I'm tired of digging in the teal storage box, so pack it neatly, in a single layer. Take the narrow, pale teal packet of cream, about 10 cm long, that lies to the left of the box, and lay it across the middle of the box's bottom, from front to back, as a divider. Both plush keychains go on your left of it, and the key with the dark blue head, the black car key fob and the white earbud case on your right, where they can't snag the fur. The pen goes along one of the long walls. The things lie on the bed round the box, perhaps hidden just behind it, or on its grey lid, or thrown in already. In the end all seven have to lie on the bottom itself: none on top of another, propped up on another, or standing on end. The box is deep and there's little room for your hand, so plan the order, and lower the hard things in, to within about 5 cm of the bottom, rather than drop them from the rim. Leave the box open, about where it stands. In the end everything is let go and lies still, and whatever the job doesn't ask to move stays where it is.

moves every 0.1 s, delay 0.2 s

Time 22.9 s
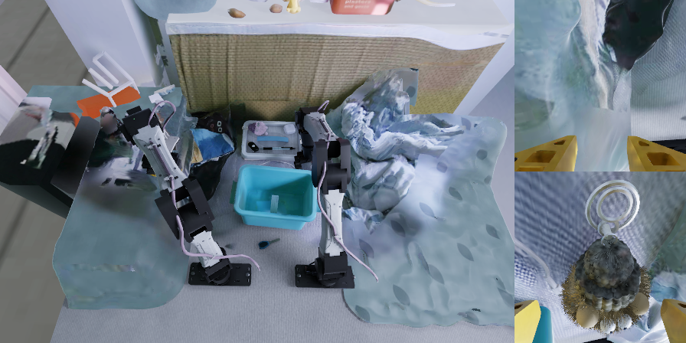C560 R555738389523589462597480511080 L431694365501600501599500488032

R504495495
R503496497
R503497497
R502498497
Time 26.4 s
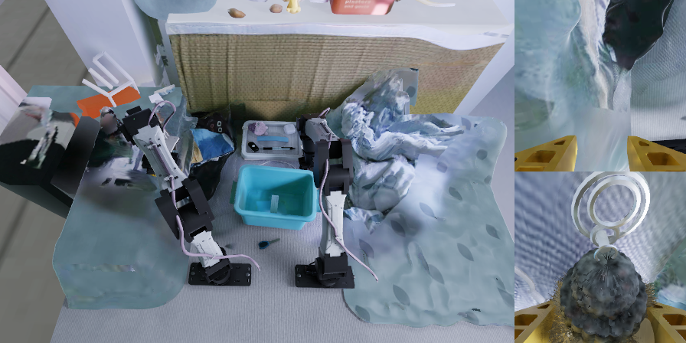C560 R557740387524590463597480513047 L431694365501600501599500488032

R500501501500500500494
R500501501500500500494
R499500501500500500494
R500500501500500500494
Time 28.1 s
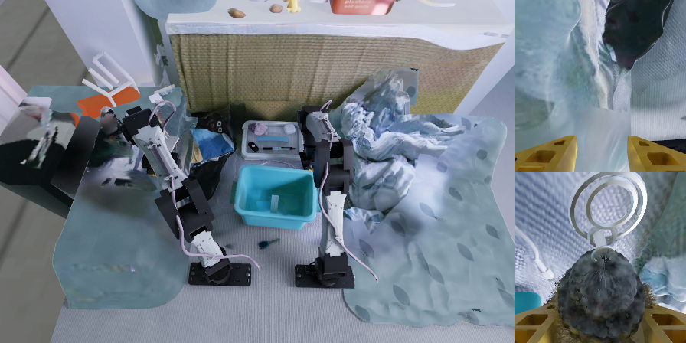C560 R557732388524589462597480513038 L431694365501600501599500488032

R499447500519518503500
R499445499521521503500
R498449498520521504500
R495455496519522504500
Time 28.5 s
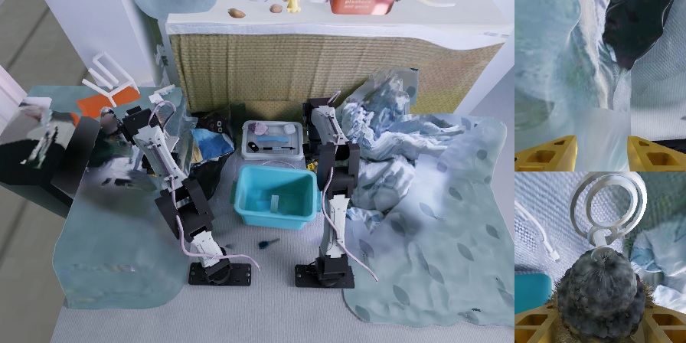C560 R557718389517595473598481495038 L431694365501600501599500488032

R493459495519522504500
R487461491517523506500
R483464485513523508500
R474471480507523511500
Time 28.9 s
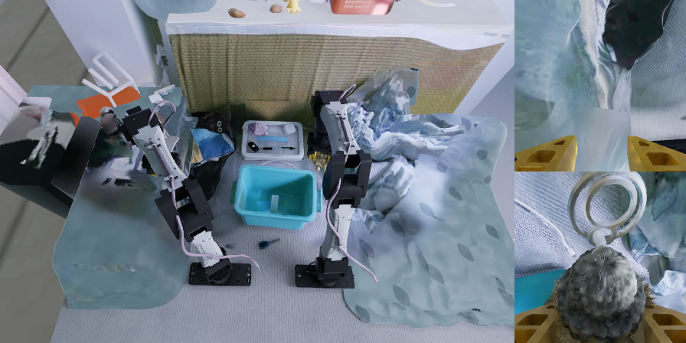C560 R556707389511599488596486475038 L431694365501600501599500488032

R467476476503522514500
R469484477500517512500
R463490474499517513500
R459494472498517513500
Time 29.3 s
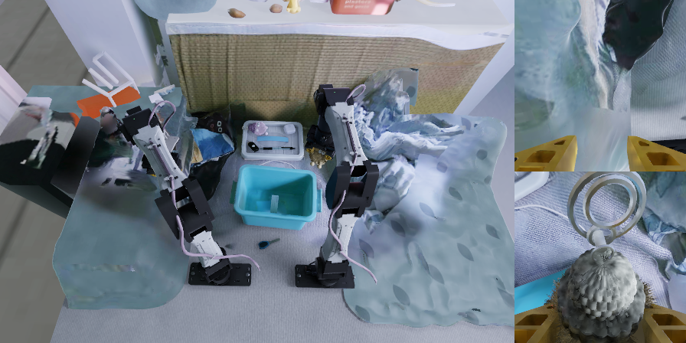C560 R549697386499600497587499451038 L431694365501600501599500488032

R463495473498515512500
R462498475495518509500
R462503473491521506500
R471504477492517504500
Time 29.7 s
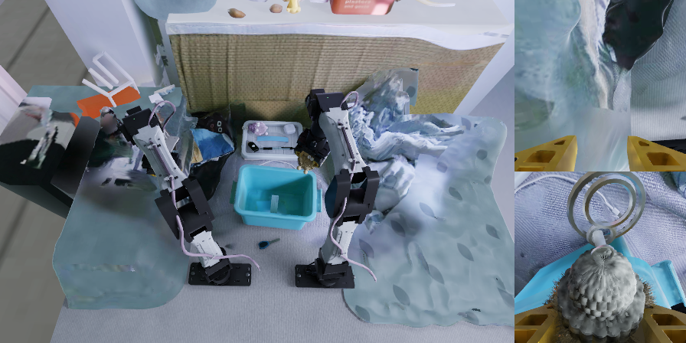C560 R539696379489599495579506438038 L431694365501600501599500488032

R471508476491518504500
R470511475490520503500
R473509477491516503500
R471510475490518503500
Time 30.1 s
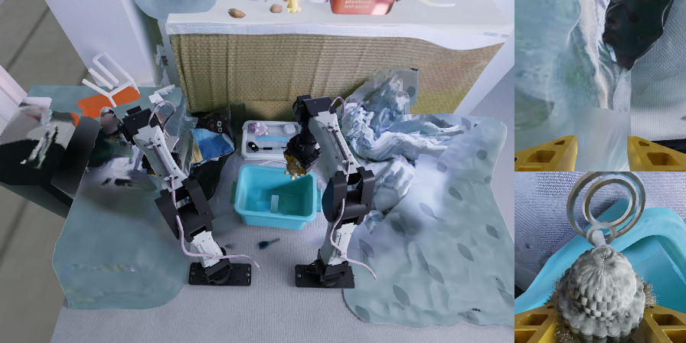C560 R529700374486598488567500426038 L431694365501600501599500488032

R469512475490520503500
R472510476491517502500
R471509475490518502500
R469511474489520503500
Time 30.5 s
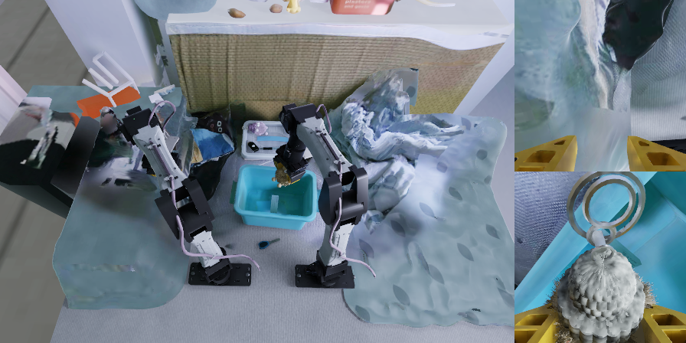C560 R520705369483597481554493416038 L431694365501600501599500488032

R473509475490517503500
R473509474489517502500
R474508476490517502500
R474509475490517502500
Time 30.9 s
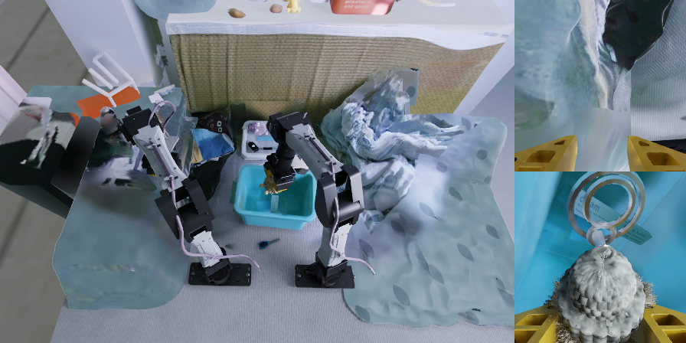C560 R513709365479595476541487410038 L431694365501600501599500488032

R482505479492513502500
R486504481492511502500
R487503483493509502500
R487504482494508502500
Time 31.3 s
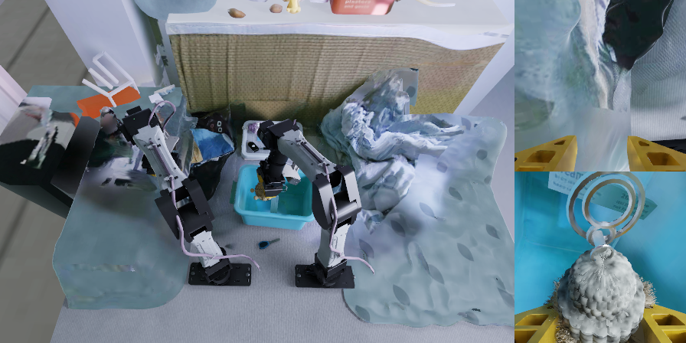C560 R505712361474593473527480406038 L431694365501600501599500488032

R488503482494507501500
R490503483494506501500
R491502484495506501500
R492503484495505501500
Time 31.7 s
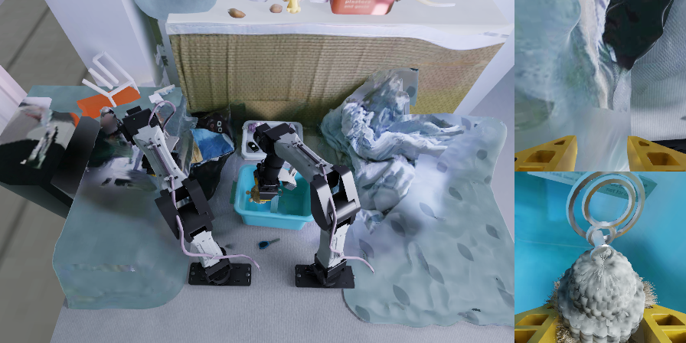C560 R501714359472592471520476405038 L431694365501600501599500488032

R492503484495505501500
R493502485495504502500
R496501486496502501500
R498500487497501501500
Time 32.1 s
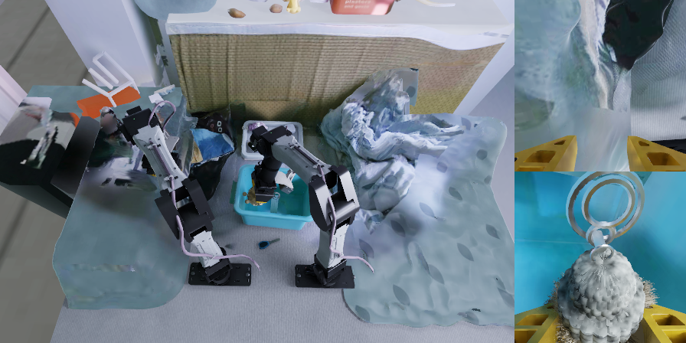C560 R499715357470591470515474405038 L431694365501600501599500488032

R499500488
R499500488
R499499489
R499499489
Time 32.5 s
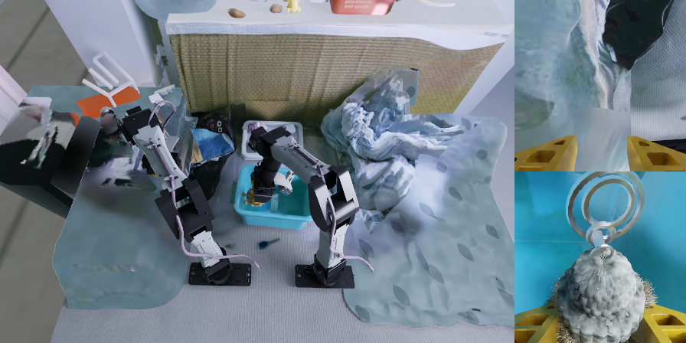C560 R499715357470590470514473405038 L431694365501600501599500488032

R499498491
R499497495
R500497498
hold
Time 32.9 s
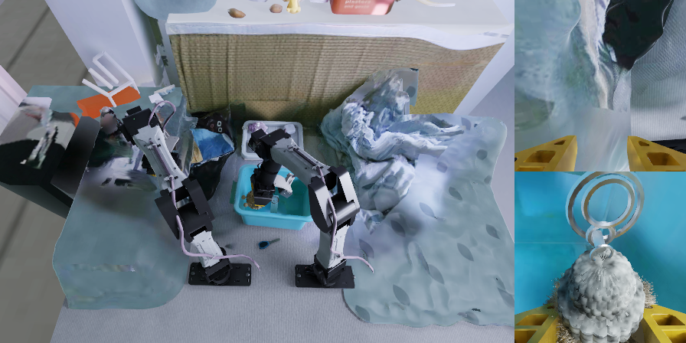C560 R498716354469590468514471405038 L431694365501600501599500488032

hold
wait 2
R498509500
R496518500499501501500
R495529500
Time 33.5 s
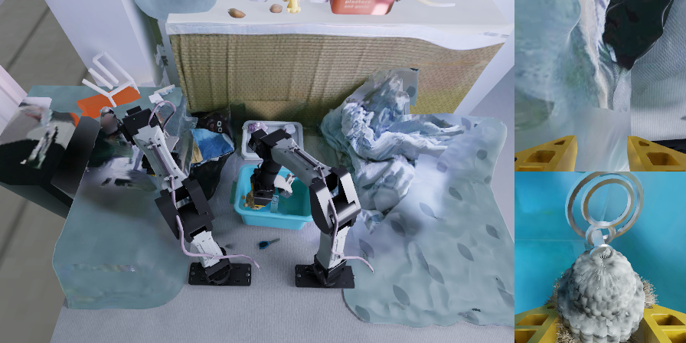C560 R498716354469590469514472405038 L431694365501600501599500488032

R495533498497501501500
R496533497496501500500
R497525497495501499500
R499524497495500498500
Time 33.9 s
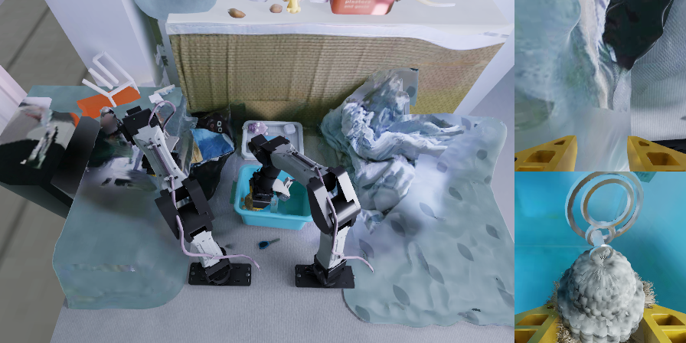C560 R497722355466589471515475404038 L431694365501600501599500488032

R499523499496500498500
R499524499497500498500
R500523498497500498500
R501521497496500498500
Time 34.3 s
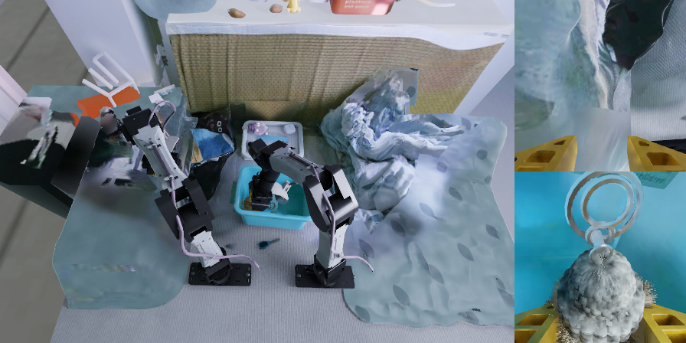C560 R496727355465589470514474405038 L431694365501600501599500488032

R501520498496500498500
R500520498496500498500
R501519498497500498500
R501518498497500498500
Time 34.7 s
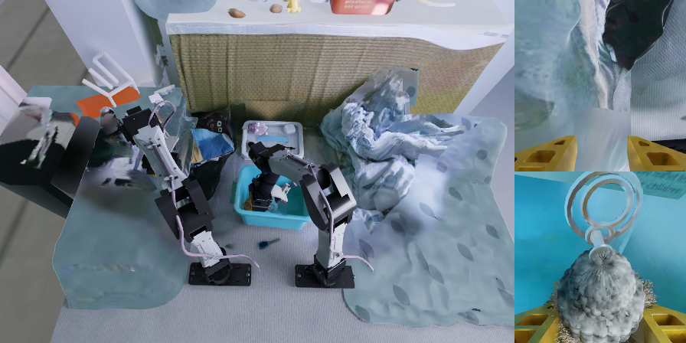C560 R496731355465589470514474405038 L431694365501600501599500488032

R501515498496500498500
R501513498496500498500
R501511499497500498500
R501510499497500498500
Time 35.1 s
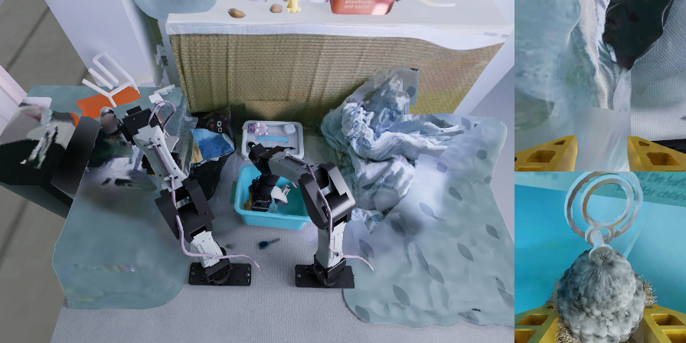C560 R496733354465589470514473405038 L431694365501600501599500488032

R501510499497500498500
R501510499497500498500
R500508499
R500504500
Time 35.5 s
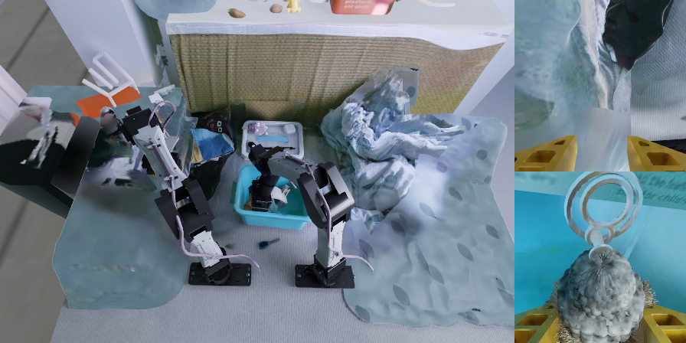C560 R496735354466589468514471405038 L431694365501600501599500488032

hold
hold
hold
hold
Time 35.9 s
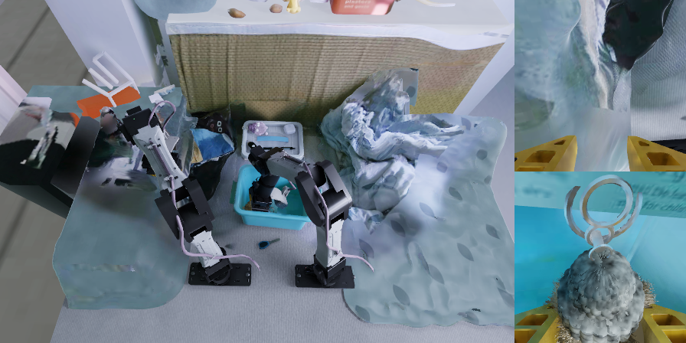C560 R496736354467588467514470406038 L431694365501600501599500488032

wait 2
R499500501500500500514
R499500501500500500513
R499499501501500500507
R499499501
hold
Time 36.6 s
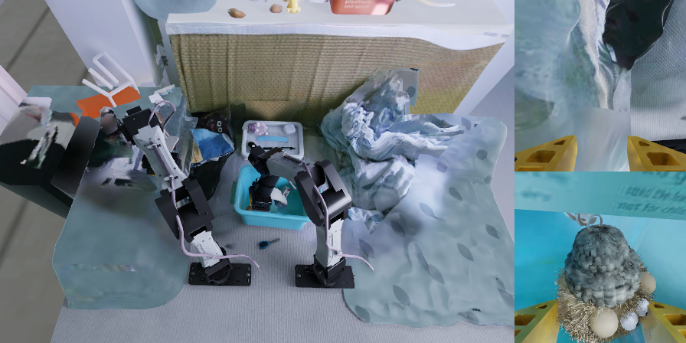C560 R496736354467588467514470406051 L431694365501600501599500488032

hold
R500489502
R499480503
R498463508
R498451512
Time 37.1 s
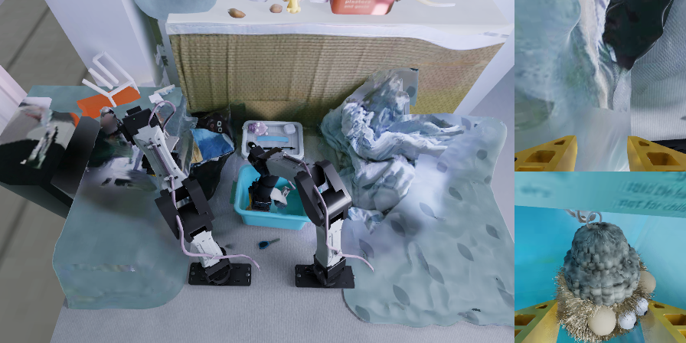C560 R496735354467588466513469406051 L431694365501600501599500488032

R499451515508494502500
R502455515512488503500
R505462514515481503500
R507465514517477502500
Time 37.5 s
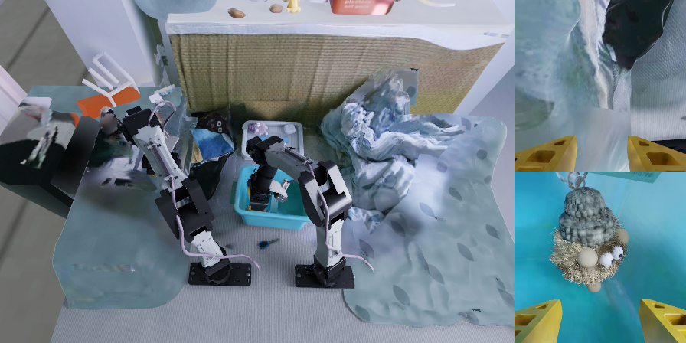C560 R495724355469588465515468407051 L431694365501600501599500488032

R508467514518474502500
R509467514519473501500
R509468513519472501500
R509468512518472501500
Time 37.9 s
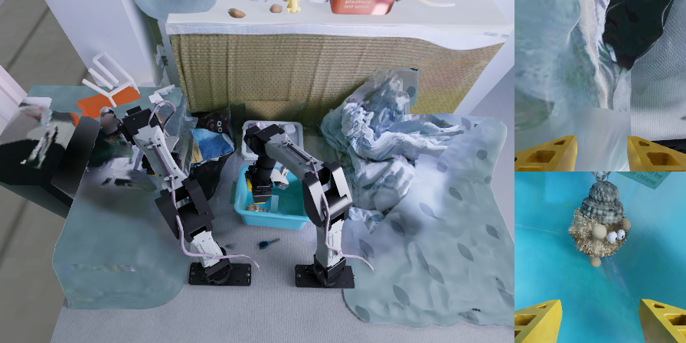C560 R497714359475592469536480409051 L431694365501600501599500488032

R509468512518472500496
R509468513518472500500
R510471514518471500500
R511474515518471500500
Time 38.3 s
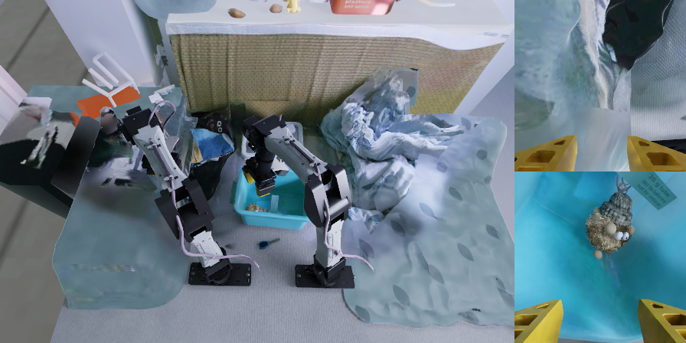C560 R498707361480595476555490417048 L431694365501600501599500488032

R512478515518471499500
R512480516518472499500
R514482516515471499500
R515483518513470499500
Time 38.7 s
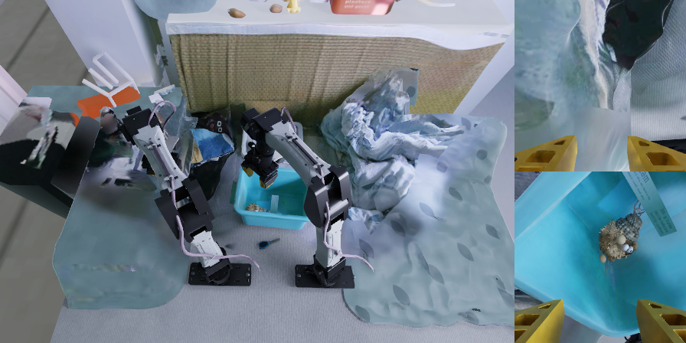C560 R500701366485598486577503436047 L431694365501600501599500488032

R517487521511470499495
R518494524509470498495
R519503526507470497495
R519509526507469496500
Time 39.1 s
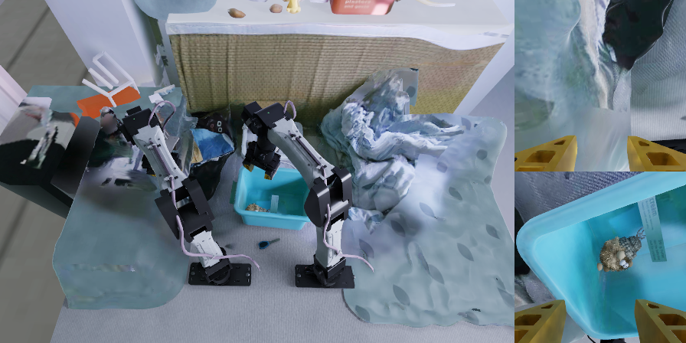C560 R502697371486599493591510460043 L431694365501600501599500488032

R520510526507469496500
R520510527507469497500
R519510530507469498500
R518510530507469497500
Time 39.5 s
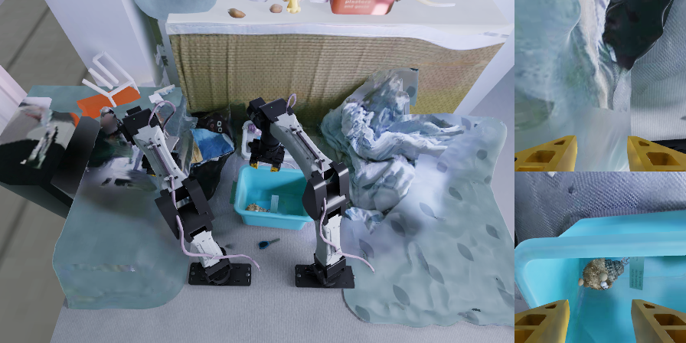C560 R506700376490599493598509484040 L431694365501600501599500488032

R518510530507468497495
R518510530507468498495
R519510530507469498500
R519511530507469497500
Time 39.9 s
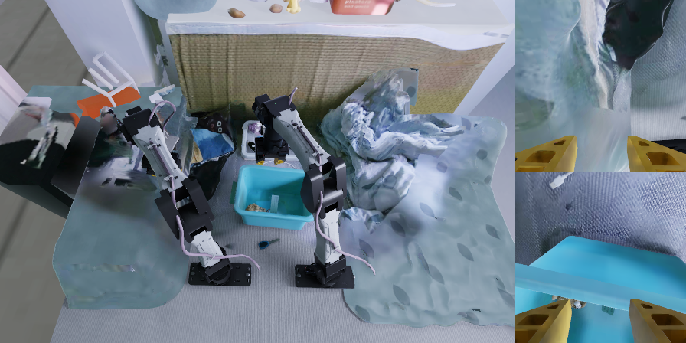C560 R510705384492600495599508513037 L431694365501600501599500488032

R518510529507469497500
R518510529507469497500
R519510529507469497495
R520511529506469497495
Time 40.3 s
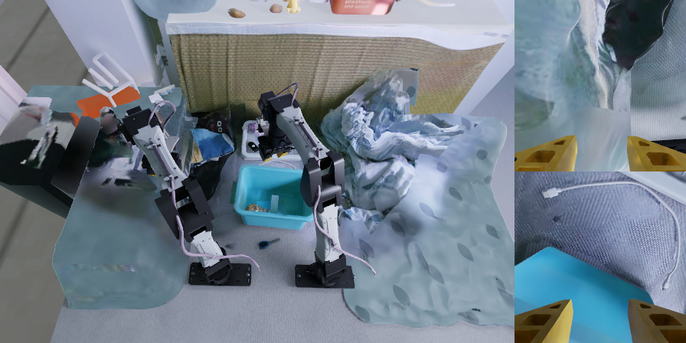C560 R514709393494600499590506543036 L431694365501600501599500488032

R520511528506469497500
R519511529506469497500
R519510528506468497500
R518510528506468497500
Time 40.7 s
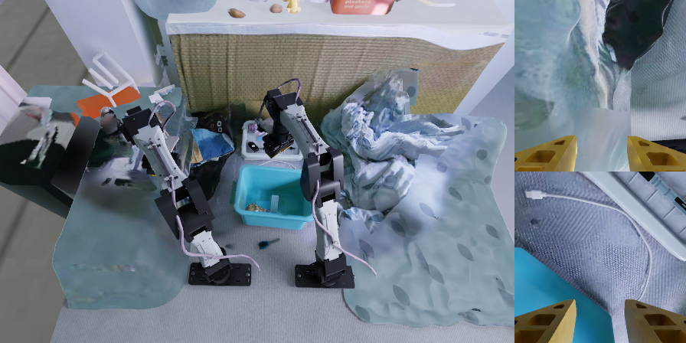C560 R518713400495600502577503564031 L431694365501600501599500488032

R519511528506469497500
R519511528506469498500
R519512528506469497495
R519512528506469497495
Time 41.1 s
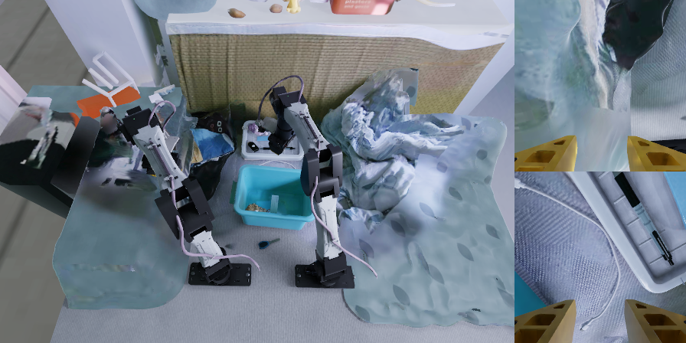C560 R522717408495600505555498583031 L431694365501600501599500488032

R514507520504477498500
R514507518503479498500
R513505518504480498500
R513507517503481499500
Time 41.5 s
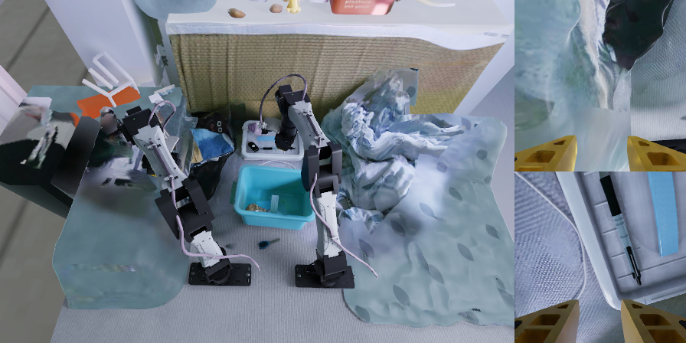C560 R526721416495599508532494594027 L431694365501600501599500488032

R512506512502486499500
R510505510502488499500
R509503510502489500500
R509503512502489500500
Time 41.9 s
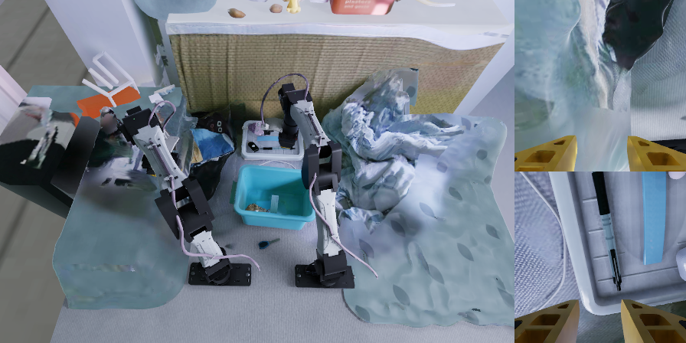C560 R528723419494599510517491598027 L431694365501600501599500488032

R510504512502489500500
R510506510501489500500
R509506508501490500500
R508504506500492500500
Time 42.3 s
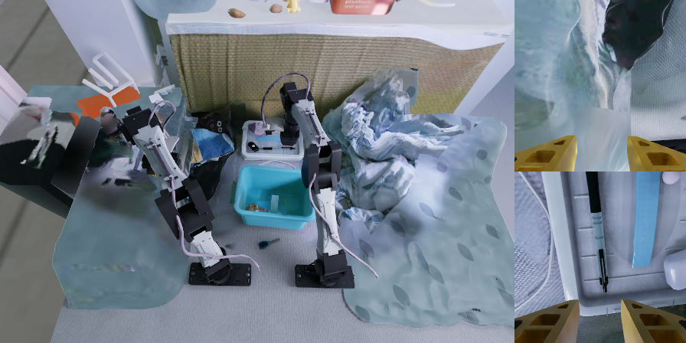C560 R529724423494599512507489599027 L431694365501600501599500488032

R506502504500495501495
R506501503500496501500
R506501501
R506501501
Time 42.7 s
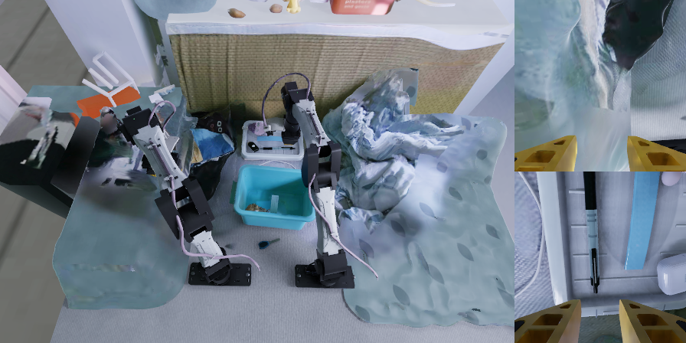C560 R530725424494599512501488599022 L431694365501600501599500488032

R506501501
R505501501
R502502500
hold
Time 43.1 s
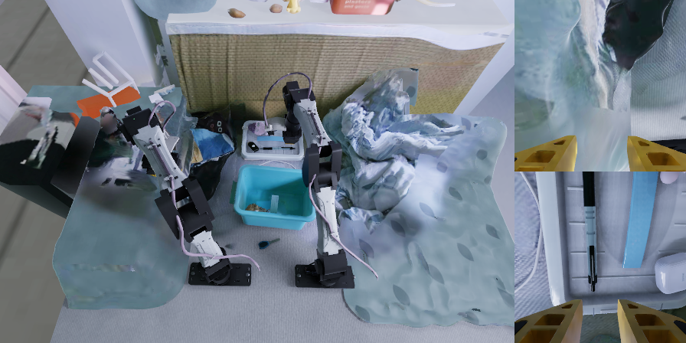C560 R531725425493599513499487599022 L431694365501600501599500488032

R499502499
hold
hold
hold
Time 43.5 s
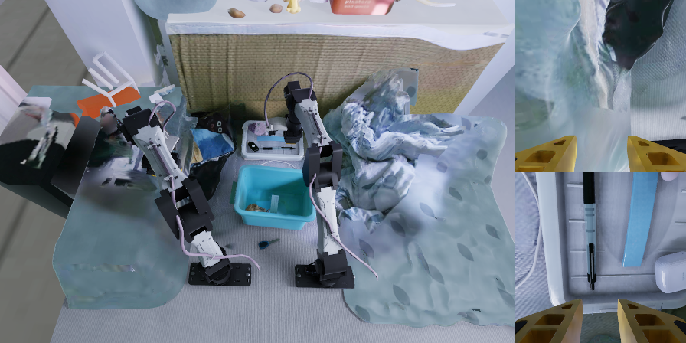C560 R531725425492599512499488599022 L431694365501600501599500488032

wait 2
R500506499499501500500
R500512499498501500500
R500522497495501499500
R499531497493501499500
R500527498494501499500
R499522499496501499500
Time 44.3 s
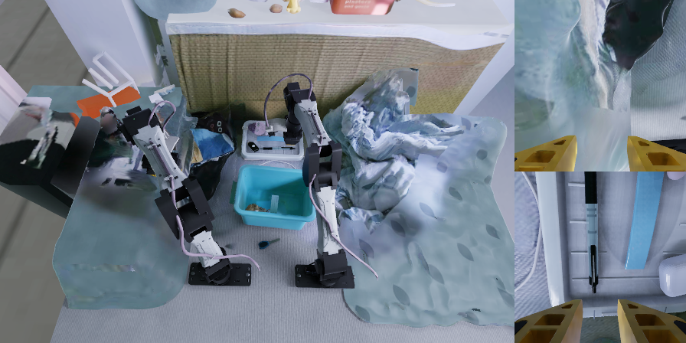C560 R531729424493599509499491600022 L431694365501600501599500488032

R498513502
R499511502500501500500
R499514501499501500500
R500516498497501499500
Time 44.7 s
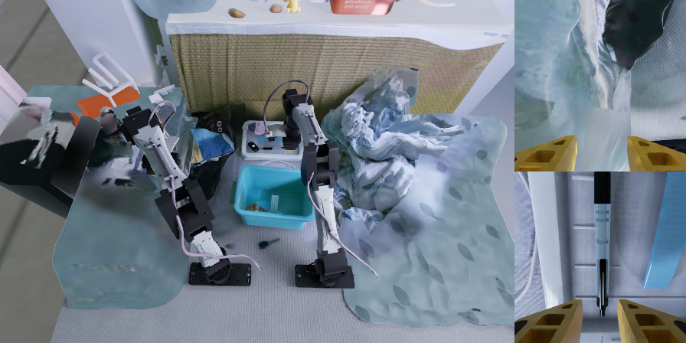C560 R531735425494600506499494600022 L431694365501600501599500488032

R500517498497501499500
R500515499
R500512500
R500512499
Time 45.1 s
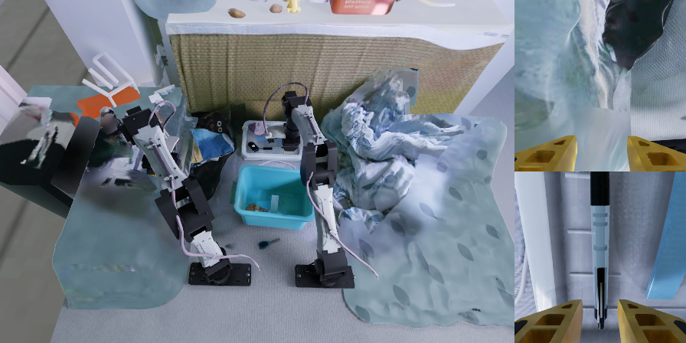C560 R531739425494600504499496600022 L431694365501600501599500488032

R501513497
R501509496
R500506497
R500504498
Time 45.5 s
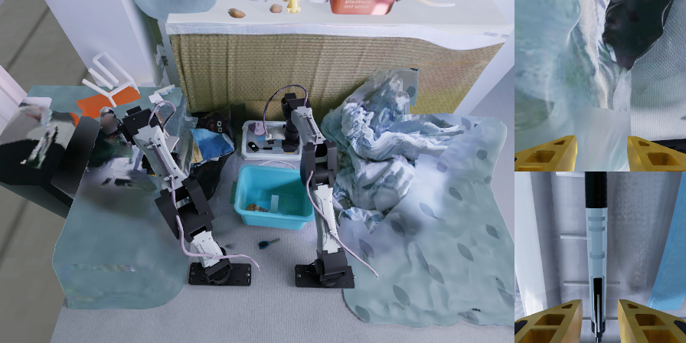C560 R531741425494600504499496600022 L431694365501600501599500488032

R500503498
R500502499
R500503498
R500502498
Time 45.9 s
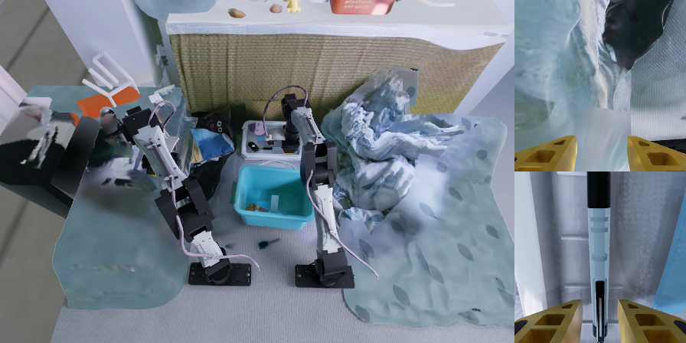C560 R531742425494600504499496600022 L431694365501600501599500488032

hold
hold
hold
R500500499499501500495
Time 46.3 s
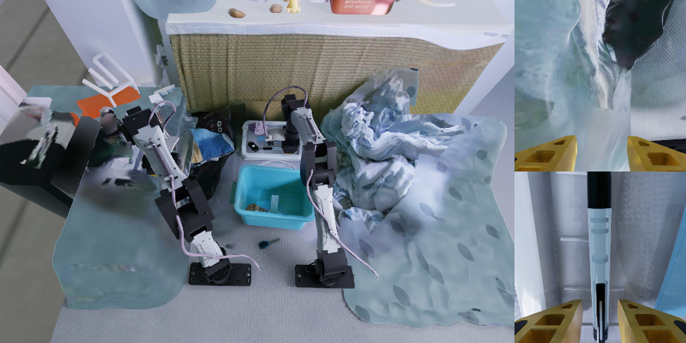C560 R531743425494600504499496600022 L431694365501600501599500488032

R500500499499501500495
R500500500500500500490
R500500501500500500491
R500500501501500500493
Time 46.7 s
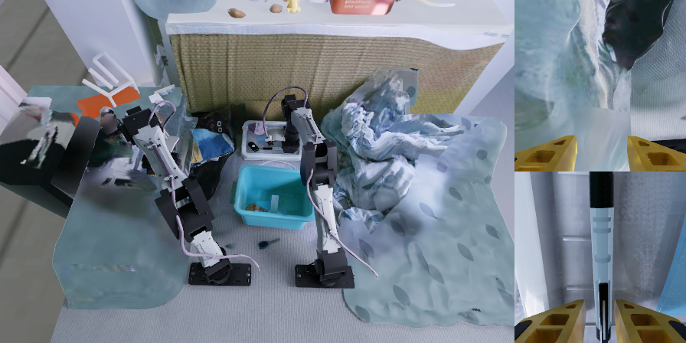C560 R531743424494600503500497600014 L431694365501600501599500488032

R500500501501499500495
R500500501500499500495
R500500501500499500495
R500500502501500500505
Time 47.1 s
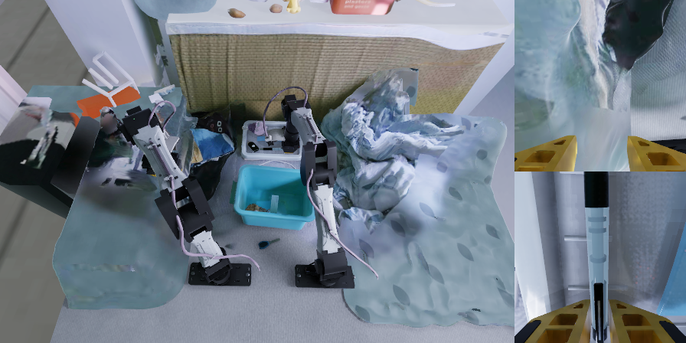C560 R531743424494600503500497600010 L431694365501600501599500488032

hold
hold
hold
R500496502
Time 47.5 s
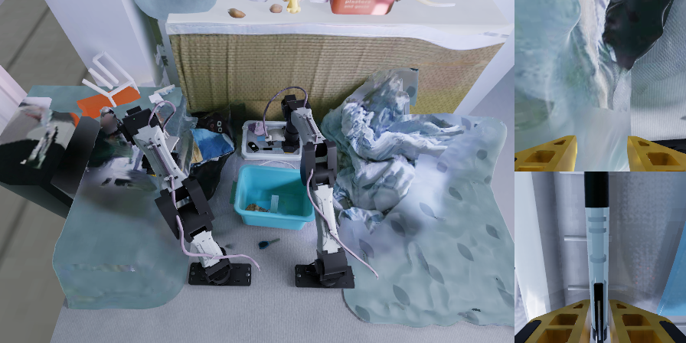C560 R531743424494600503500497600010 L431694365501600501599500488032

R500493502
R500487503
R499482504
R500475501
R501471498
R501463490
R501453486503500500500
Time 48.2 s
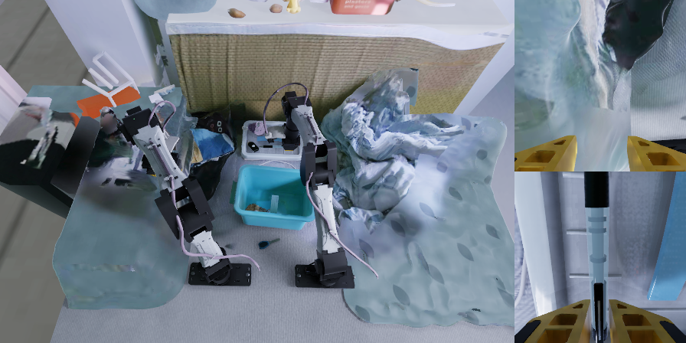C560 R531738423494600502500499600010 L431694365501600501599500488032

R500441473506501500500
R499431462509501500500
R497428456510501500500
R495431453509502500500
